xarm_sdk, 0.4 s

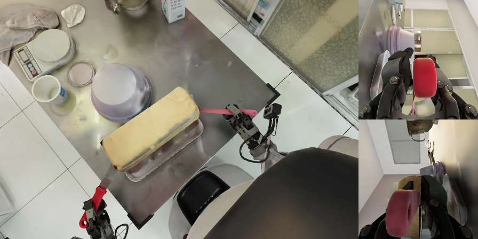R 259 -253 108, 99 -12 3, 3 3 -100, 10. L 330 260 119, 95 -31 6, -4 8 100, 19. Camera 229 -2 796, 16 -15 -98, -68 -74 0
right.set_servo_cartesian([258.6, -252.6, 108.3, -88.4, 1.9, -97.0])
right.set_gripper_position(70)
left.set_servo_cartesian([329.6, 259.8, 118.5, 86.6, 3.5, 72.0])
left.set_gripper_position(130)

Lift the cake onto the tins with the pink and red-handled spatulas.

right.set_servo_cartesian([257.2, -250.4, 94.4, -88.9, 1.9, -96.9])
right.set_gripper_position(0)
left.set_servo_cartesian([327.7, 259.1, 104.7, 87.0, 3.6, 72.0])
left.set_gripper_position(0)
